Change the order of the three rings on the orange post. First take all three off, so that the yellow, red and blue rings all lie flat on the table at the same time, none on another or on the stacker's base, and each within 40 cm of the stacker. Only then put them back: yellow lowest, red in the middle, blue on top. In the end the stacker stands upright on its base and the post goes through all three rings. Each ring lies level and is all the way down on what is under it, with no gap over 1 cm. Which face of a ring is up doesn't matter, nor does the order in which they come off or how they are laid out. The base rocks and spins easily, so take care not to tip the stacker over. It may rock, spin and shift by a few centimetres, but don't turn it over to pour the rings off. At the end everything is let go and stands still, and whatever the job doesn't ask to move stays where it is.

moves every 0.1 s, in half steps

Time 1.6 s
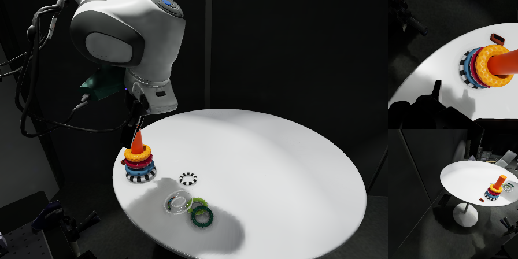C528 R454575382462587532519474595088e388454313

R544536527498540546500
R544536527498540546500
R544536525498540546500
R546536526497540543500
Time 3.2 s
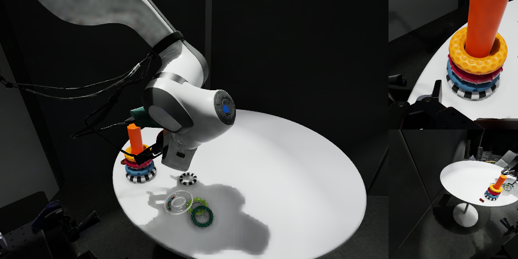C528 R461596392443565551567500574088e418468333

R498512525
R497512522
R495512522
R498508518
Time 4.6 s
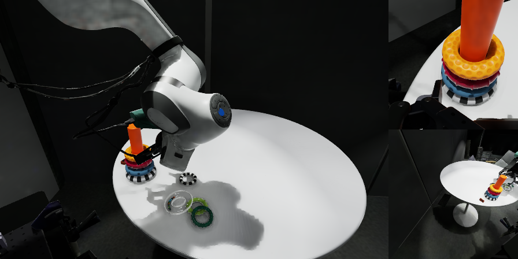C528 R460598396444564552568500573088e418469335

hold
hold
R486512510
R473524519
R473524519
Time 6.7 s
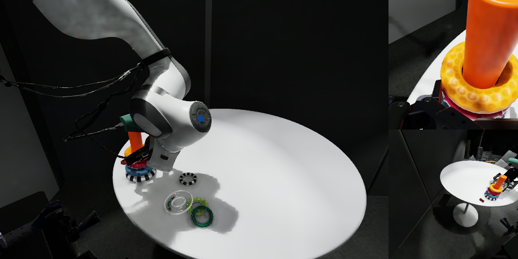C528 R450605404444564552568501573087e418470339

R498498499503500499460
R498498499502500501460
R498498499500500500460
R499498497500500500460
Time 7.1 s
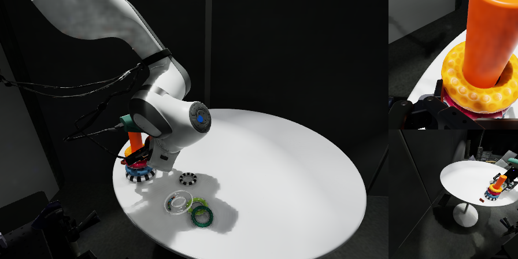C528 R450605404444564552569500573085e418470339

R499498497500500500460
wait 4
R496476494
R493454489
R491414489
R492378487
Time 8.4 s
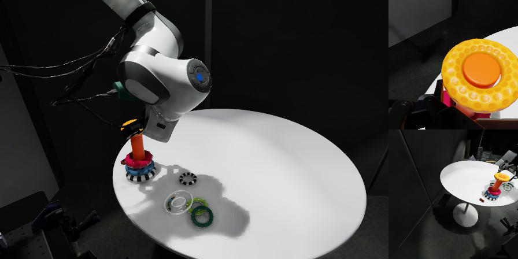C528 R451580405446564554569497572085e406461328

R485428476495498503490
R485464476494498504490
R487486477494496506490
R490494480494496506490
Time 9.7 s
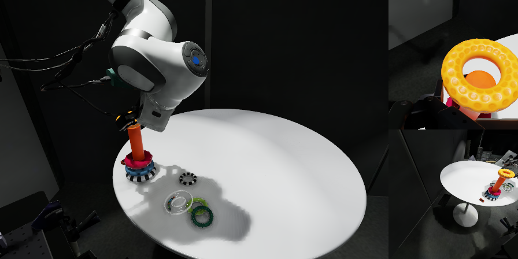C528 R449574403445564554569498573085e401458324

R500492487495498503490
R502490494
R503490499
R502492501
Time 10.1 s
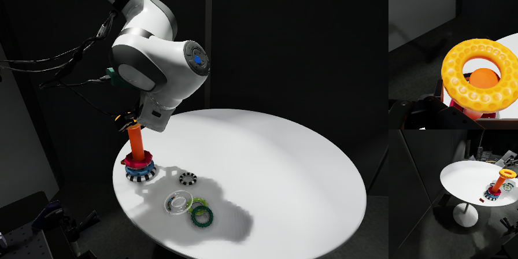C528 R449574402444564553568500573085e401458324

R502492501
R502492501
R502492501
R502492501
R502492501
R502494501
R502496501
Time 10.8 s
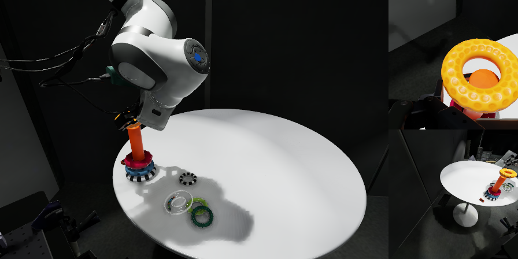C528 R449574402444564552568500573085e401458324

hold
hold
hold
R522500524499504502490
R542500545499506502490
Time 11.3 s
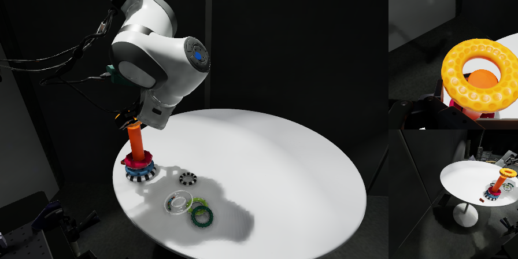C528 R449573402444565552568500573085e401458324

R540502545502506501490
R550508560501508503490
R554512574501510503490
R564514588503512503490
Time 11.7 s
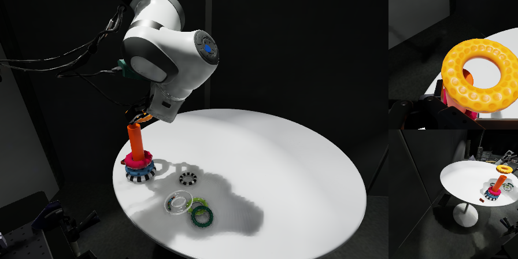C528 R456571407447566553571500571085e403459326

R554514580503510503490
R560518582503510503490
R564518588504512501490
R570516594504514501490
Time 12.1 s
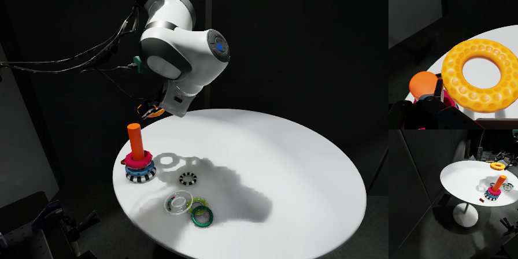C528 R463571415448565556574501568085e409462331

R560516582502512501490
R563518585502512501490
R566518589502514501490
R574518597503516499490
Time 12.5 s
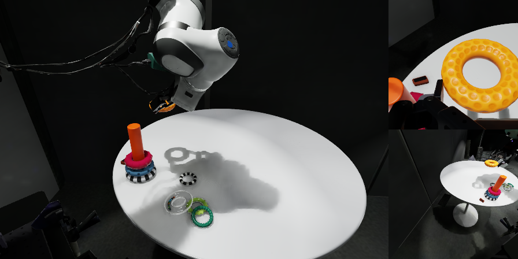C528 R472571425451565558577501564085e414467336

R561520585504512499490
R562522587504512499490
R567524591504514501490
R575524598504516501490
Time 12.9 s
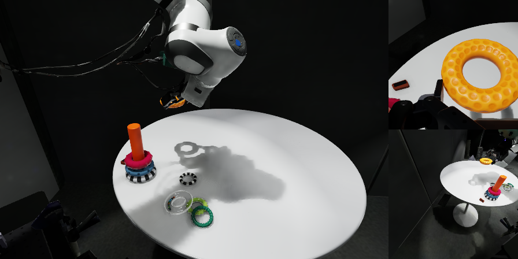C528 R480571434454565560580501560085e419472341

R563524585502514501490
R563538585503514499490
R563550585504516499490
R567560591504518499490
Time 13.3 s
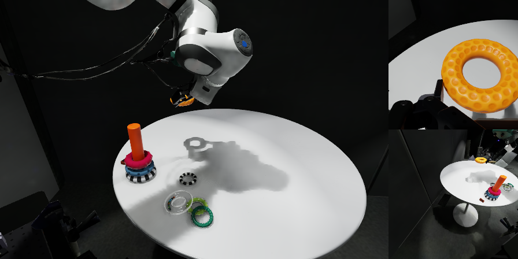C528 R488573442457566562583501556085e424478346

R554554579504516501490
R547570570504510501490
R541584562504508499490
R540598559504506499490
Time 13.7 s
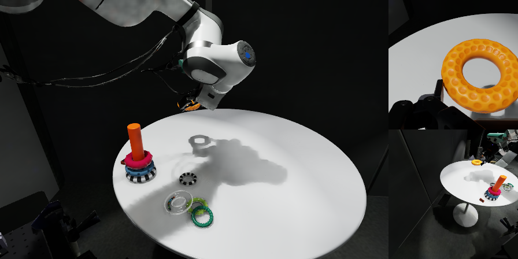C528 R493580448459566563585502553085e428484350

R533584553506506500490
R525590546506506500490
R521594538507504498490
R519602533509504499490
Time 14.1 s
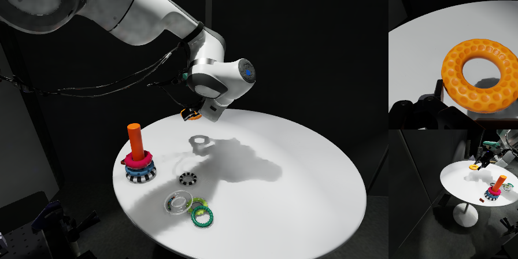C528 R495592451459566563585503552085e432492353

R515586530509504497490
R514590528509504497490
R515594526509504497490
R515602526509504497490
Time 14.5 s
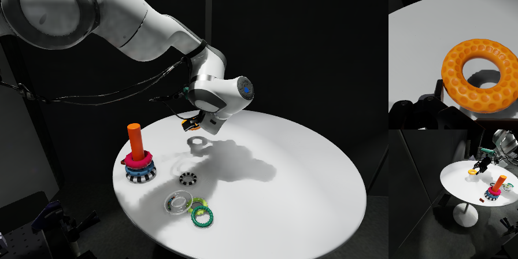C528 R496605451459566563585503553085e435499356

R513584525509504497490
R513588525509504497490
R513590525509504497490
R513580523509504497490
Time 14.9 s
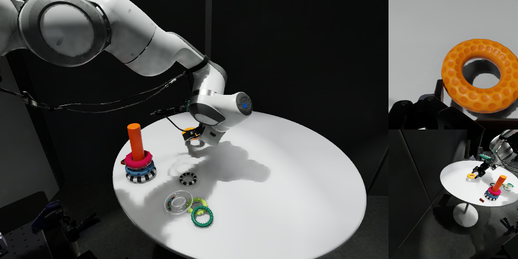C528 R496616452459566563585503553085e438506357

R513570523509504497490
R513558523509504497490
R513550523509506497490
R513536523508506496490
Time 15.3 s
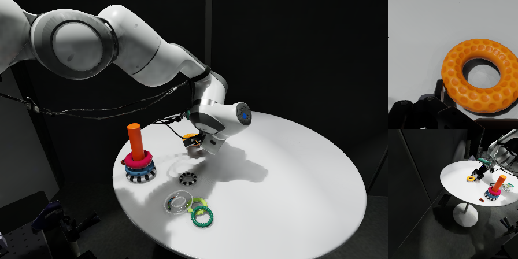C528 R496623452458566563585503553085e439511358

R512528523508506496490
R510522522508504496514
R510518522508504496500
R508518520508504496500
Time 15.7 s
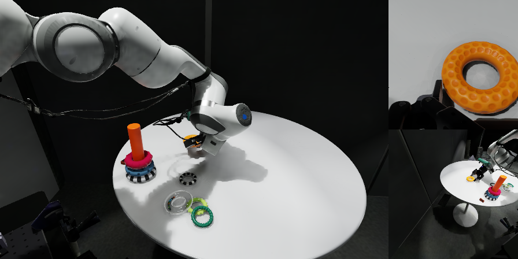C528 R496623452459566563585503553088e440512358

R506520519507504498500
R505522518507504498500
R505522516507504498500
R505522516507504498500
R505522516507504498500
R505522516507504498500
R505522516507504498500
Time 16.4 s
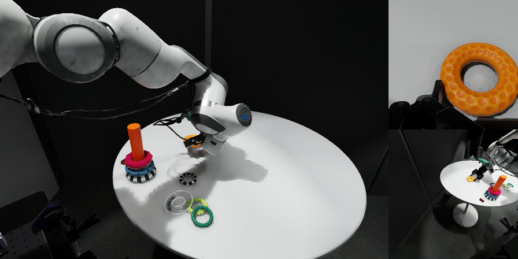C528 R497624453459565564585502552089e440512358

R517508493507504498500
R529488467
R524468440503500499500
R509456421503496499500
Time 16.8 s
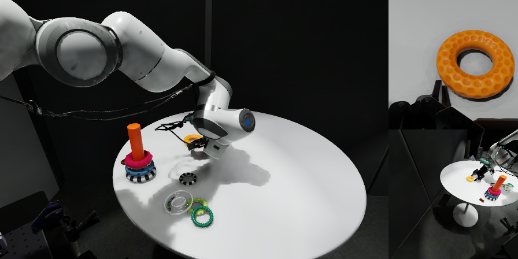C528 R501624450461564566586500551089e441513356

R487448410500492500500
R458446402497488501500
R435448397495486503500
R421452394495484503500
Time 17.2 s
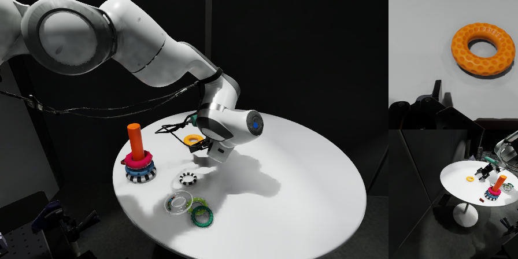C528 R501619439460563567585498553089e442506352

R427462413493486502500
R426462411493486502500
R423462406493486502500
R418458398496484501500
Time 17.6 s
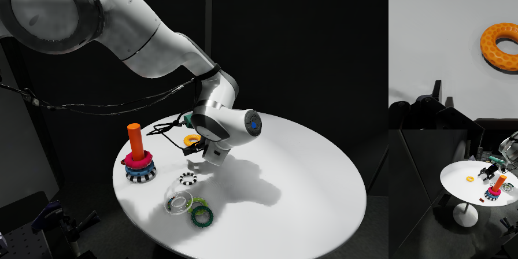C528 R496617432457563564582498557089e440499349

R430462412496486501500
R428460410496486501500
R424458404495486503500
R418456396495484503500
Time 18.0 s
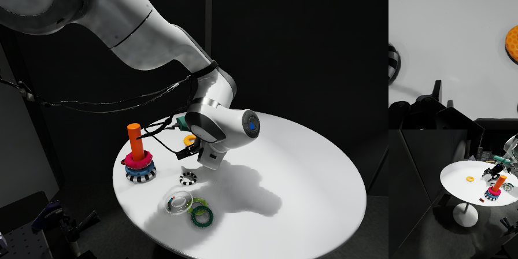C528 R489613421453563562579498561089e437491345

R429462414495488503500
R430460412496488501500
R425458408496486501500
R418456398496484501500
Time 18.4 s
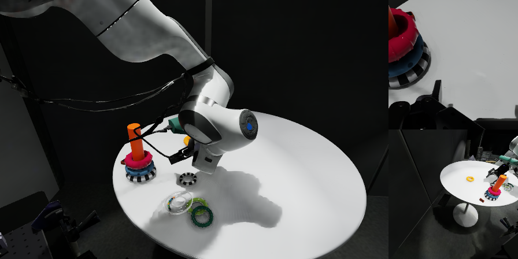C528 R483610411451564559576498565089e434485342

R428460416497488503500
R427458413497488503500
R425458408497486503500
R422458403497486501500
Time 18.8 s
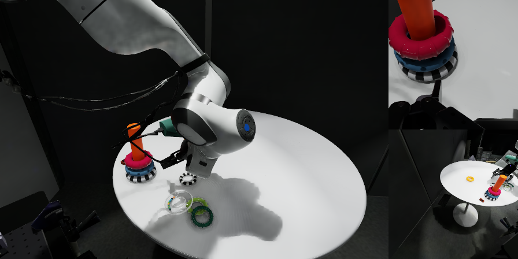C528 R477607401448564556573499569089e431480338

R430460416497488501500
R425470440497490501500
R422482462497492501500
R418490473497492503500
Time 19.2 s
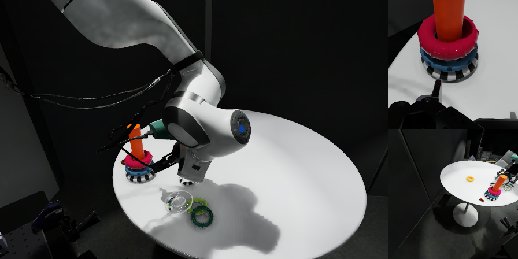C528 R471605395446563555571499571089e428476335

R423496477496492501500
R437496482496494501500
R447496487496494499500
R457496490
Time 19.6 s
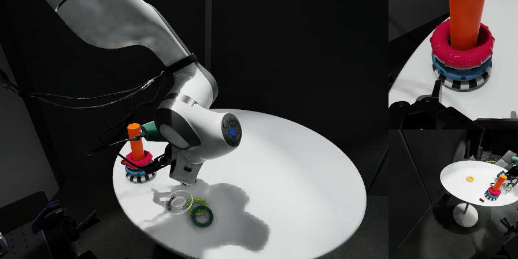C528 R465606395444563554569500572089e426475336

R460496493
R461498496
R461498496
R463498497
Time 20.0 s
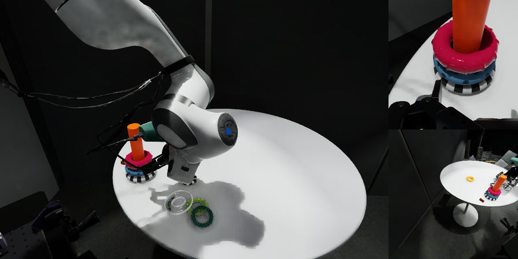C528 R463607396443563553568500573089e426475336

R466496495
R471494493
R475492492
R476490490
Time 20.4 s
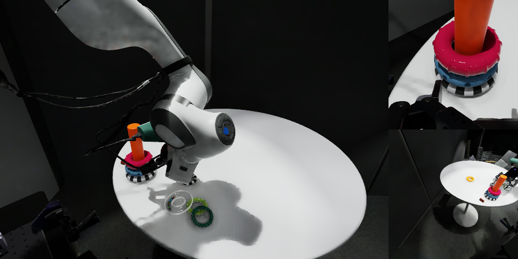C528 R462608397443563552568500574089e426475337

R478490491
R476490490
R476490490
R476490490
R478490491
R478490491
R480490491
R482490492
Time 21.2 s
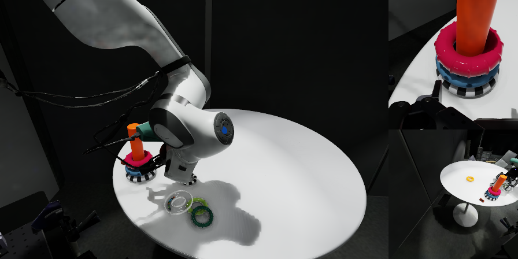C528 R461608397443563552568500574089e425474336

R482492492
R483492493
R487494494
R489496494
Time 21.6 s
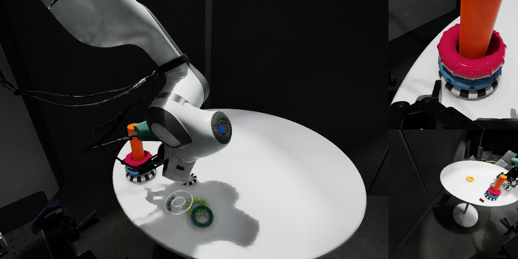C528 R460607396443564552568500574089e424473336

R491496495
R490496497
R490496497
R491496495
R491496495
R491496495
R495496496
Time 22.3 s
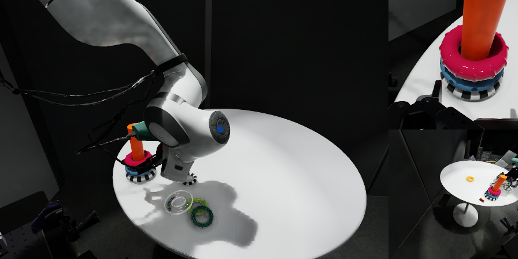C528 R459607396443564552568500573089e424473336

R497498497
hold
hold
hold
hold
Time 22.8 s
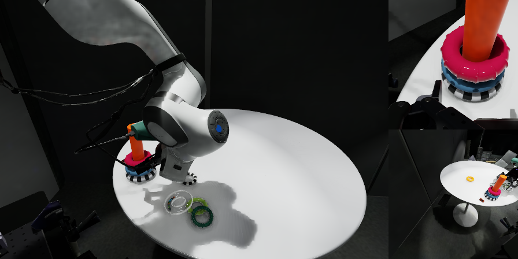C528 R459606396444564552568500573089e423472336

R489512509
R479520519
R477520518
R477524520
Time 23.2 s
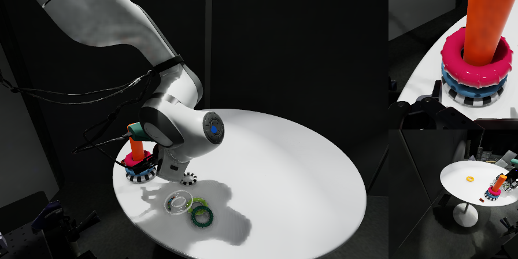C528 R456608397444564552568500573089e423472337

R479524520
R481524519
R487520515
R489518515
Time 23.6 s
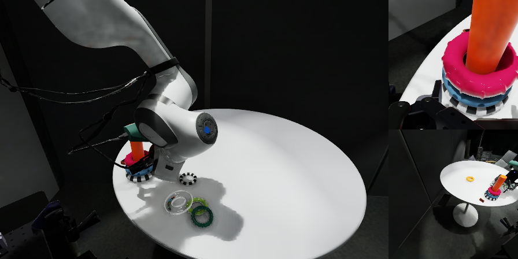C528 R454610399444564552568500573089e422472338

R489518515
R491518516
R488516517
R488516517
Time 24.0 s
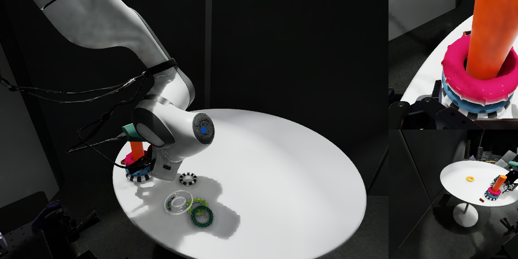C528 R452610401444564552568500573089e422472338

R488516517
R492514512
R495514509
R499512508
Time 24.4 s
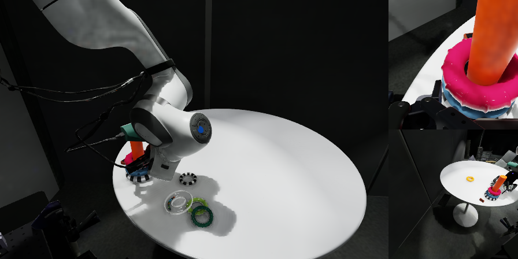C528 R451611402444564552568500573089e421472339

R500512506
R500512506
R500512506
R500510506
R500510506
R500510506
R502510507
R503510505
R503510505
R503508503
R503506503
R503506503
R503506503
R503506503
R503506503
R505506504
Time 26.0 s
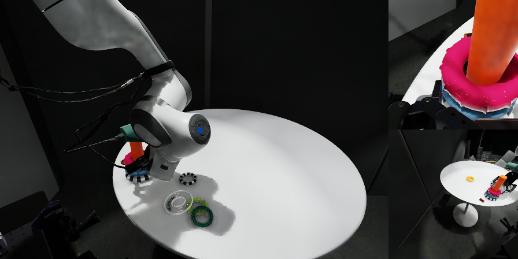C528 R450612402444564552568500573089e422472339

R505504504
R506502502
R506500502
R508498502
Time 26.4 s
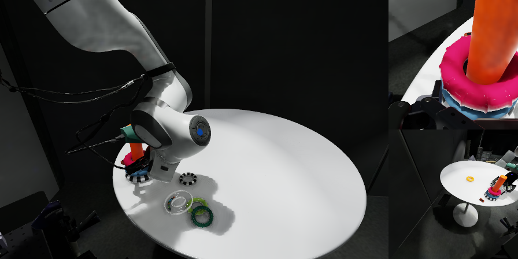C528 R450612402444564552568500573089e422473339

R508498502
R506498502
R504498501
R504498501500500500460
